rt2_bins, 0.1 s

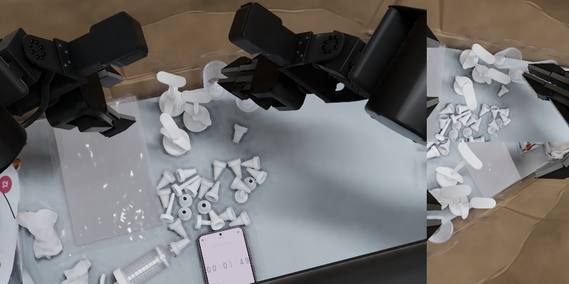R 417 -41 156, 33 58 -75, 86 -50 -1, 10. L 408 119 193, 4 -42 -91, -100 -9 0, 54. Camera 160 45 921, 22 -5 -97, -22 -98 0

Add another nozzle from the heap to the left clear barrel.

0 134 130 127 128 128 128 246 128 128 128 128 128 128 125
